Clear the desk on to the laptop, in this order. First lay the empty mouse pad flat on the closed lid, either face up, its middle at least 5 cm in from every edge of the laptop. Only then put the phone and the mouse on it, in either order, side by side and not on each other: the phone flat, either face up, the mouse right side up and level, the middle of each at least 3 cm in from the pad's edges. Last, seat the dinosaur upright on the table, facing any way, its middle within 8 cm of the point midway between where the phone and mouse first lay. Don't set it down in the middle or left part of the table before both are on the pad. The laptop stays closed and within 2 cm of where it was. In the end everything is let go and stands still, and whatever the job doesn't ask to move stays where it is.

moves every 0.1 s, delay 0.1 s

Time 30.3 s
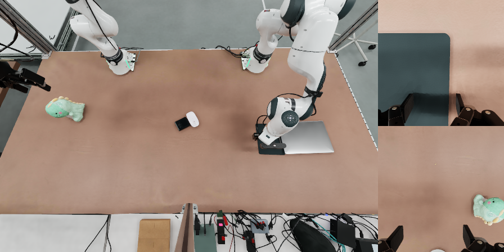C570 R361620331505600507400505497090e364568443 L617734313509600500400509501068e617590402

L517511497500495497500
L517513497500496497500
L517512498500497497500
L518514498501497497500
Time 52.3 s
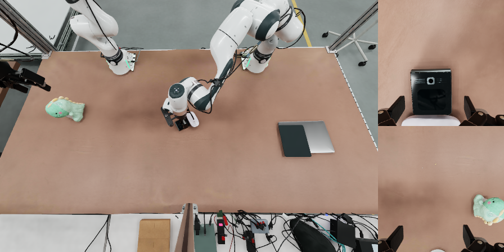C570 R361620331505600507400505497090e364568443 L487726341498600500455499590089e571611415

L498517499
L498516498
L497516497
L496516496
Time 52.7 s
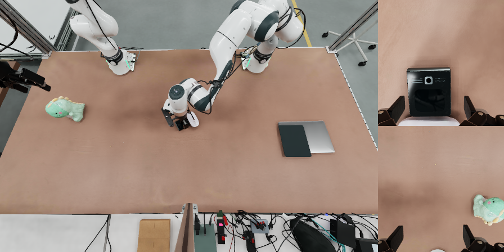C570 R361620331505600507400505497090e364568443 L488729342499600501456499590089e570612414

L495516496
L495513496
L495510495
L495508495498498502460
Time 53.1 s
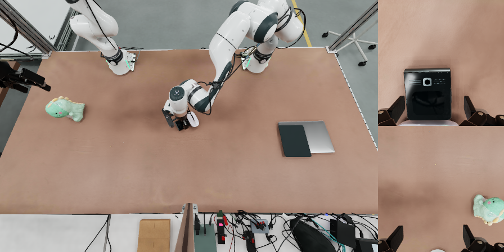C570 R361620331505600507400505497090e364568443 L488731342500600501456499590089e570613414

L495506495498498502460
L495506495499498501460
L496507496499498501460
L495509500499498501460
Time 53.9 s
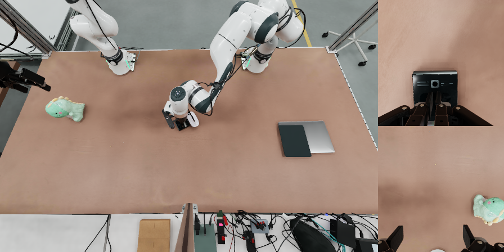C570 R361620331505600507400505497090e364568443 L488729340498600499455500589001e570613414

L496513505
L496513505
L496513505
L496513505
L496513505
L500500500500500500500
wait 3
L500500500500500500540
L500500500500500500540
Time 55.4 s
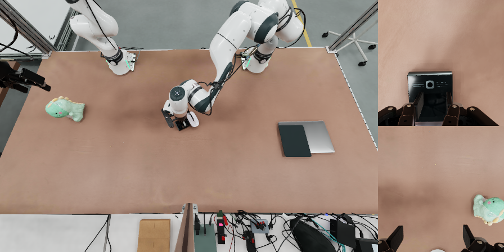C570 R361620331505600507400505497090e364568443 L487729341498600500455499589052e570613414

L502501497499500499538
L502501498499500499524
L502501498499500499511
L502501498
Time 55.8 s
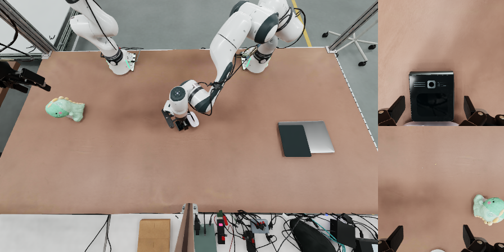C570 R361620331505600507400505497090e364568443 L487729341498600500455499589089e571613413

L502501498
L502501498
L502501498
L501500498
L501500497
L501500497
L503502497499499499500
L504505497500498498500
L505507497500498497500
L503509497500498498500
L501509496
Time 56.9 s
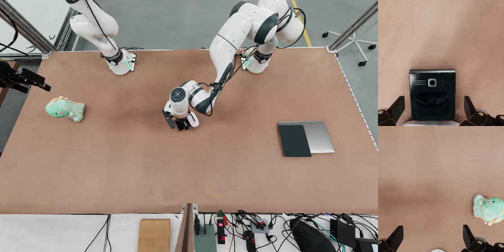C570 R361620331505600507400505497090e364568443 L489731341499600501454499589089e570614413

L499509496
L497509495
L496509494
L495508494
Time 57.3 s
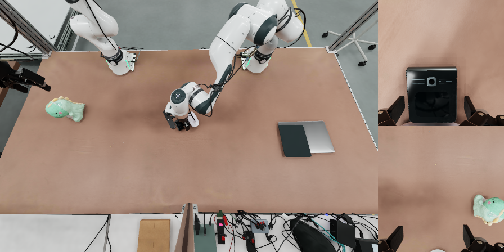C570 R361620331505600507400505497090e364568443 L490734341500600502454499589089e570615413

L495506493
L495503493
L494501493
L494500493
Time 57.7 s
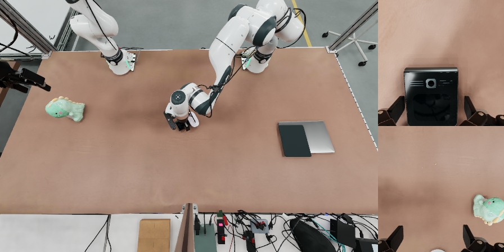C570 R361620331505600507400505497090e364568443 L490736341501600502454499589089e570616413

L494500494
L495500494
L495500494
L495500494
L495500494
L495500494
L495500494
L496501495
L497501496
L499501497
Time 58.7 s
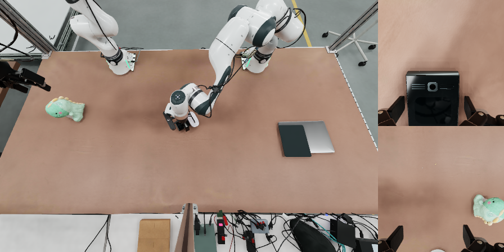C570 R361620331505600507400505497090e364568443 L489735340500600501453499588089e570616412

L500500498
hold
hold
hold
L500500499499500499460
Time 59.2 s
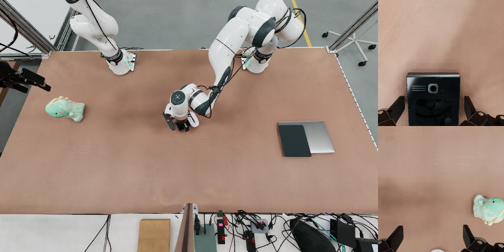C570 R361620331505600507400505497090e364568443 L489736340500600501453499588089e569617412

L500500499499500499460
L500500499499500499460
L500500500499500499460
L500500500499500499460
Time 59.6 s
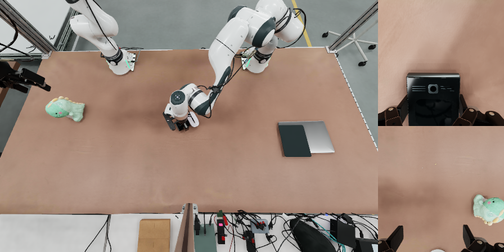C570 R361620331505600507400505497090e364568443 L489735340500600501453499588074e569617412

L500500500500500499460
hold
hold
hold
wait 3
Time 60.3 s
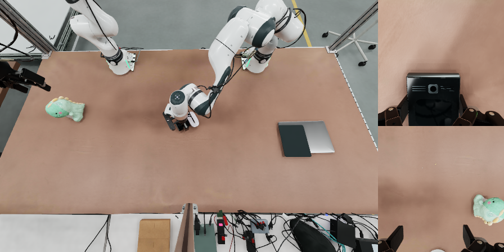C570 R361620331505600507400505497090e364568443 L489735340500600501453499588074e569617412

hold
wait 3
L499489500
L498477499
L502454497
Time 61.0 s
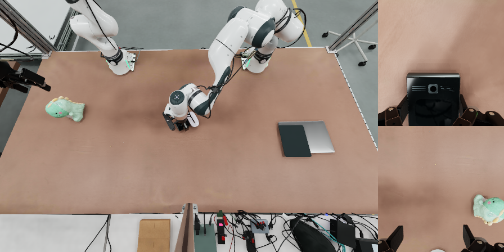C570 R361620331505600507400505497090e364568443 L488735339501600500453500588074e570616412

L507434497500501500490
L535437492500503500490
L563447488501505500490
L589467486502507500490
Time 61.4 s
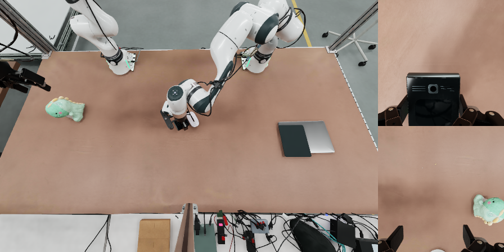C570 R361620331505600507400505497090e364568443 L491720335501600498453502588074e574610412

L604483488503509500490
L607491491502509501490
L605494495502510501490
L601492498501510502490
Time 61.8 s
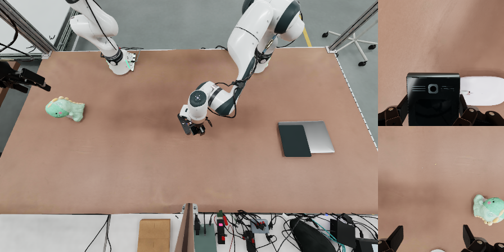C570 R361620331505600507400505497090e364568443 L520718325502600500459501591074e585599411

L598490499501510502490
L597489498501510502490
L596489497500510502490
L596489496500510502490
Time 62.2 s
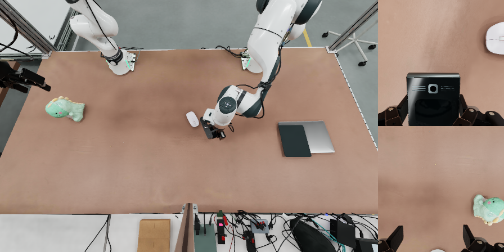C570 R361620331505600507400505497090e364568443 L549718320502600501466500594074e597591410

L595490495500510502490
L595490495500510502490
L594490494500510502490
L592491493499510502490
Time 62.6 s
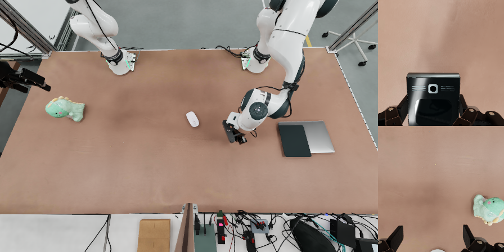C570 R361620331505600507400505497090e364568443 L578718314502600501474499596074e608587408

L591491493499510502490
L590491492499510502490
L589491492500509502490
L588491491500509502490
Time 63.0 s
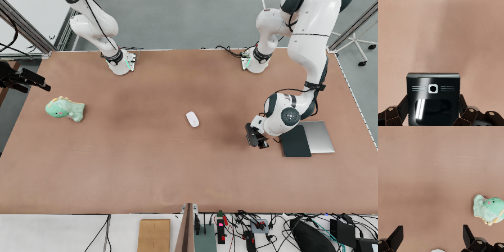C570 R361620331505600507400505497090e364568443 L606718308502600501481499598074e618586407

L587491490499509502490
L586491487499509502490
L586493485500509502490
L585496483500509502490
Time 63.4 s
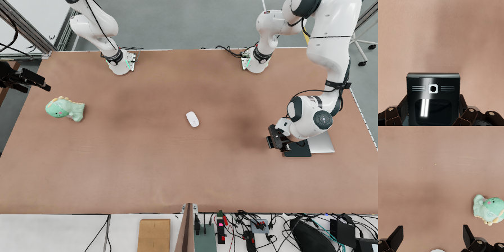C570 R361620331505600507400505497090e364568443 L635716303503600500489500599074e627587404

L585498481501509503490
L579505480501509503490
L573511480501508503490
L546526485500506503490
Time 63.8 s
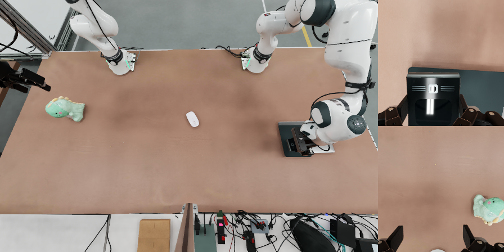C570 R361620331505600507400505497090e364568443 L662717298504600501496499600074e636592400

L522537490500505504490
L501537494500504504490
L491531495499503504490
L491519496498502504490
